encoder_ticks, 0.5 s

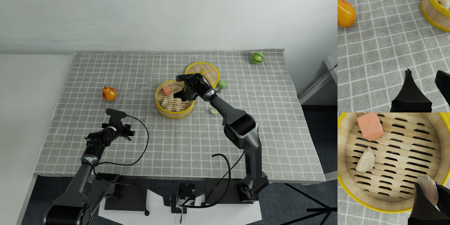R joints 33 123 -108 -5 66 27, 414 -33 107, 24 7 -97, 17 -99 -3, 20. L joints -2 54 -29 -15 31 23, 245 258 133, 59 -16 -79, -26 -97 0, 38. Camera -114 32 942, 47 2 -88, 3 -100 -1
2427,3444,815,1991,2795,2359,20,2028,2661,1723,1872,2405,2309,38

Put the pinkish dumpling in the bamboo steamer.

2433,3551,736,1958,2794,2458,9,2028,2661,1723,1872,2405,2309,39
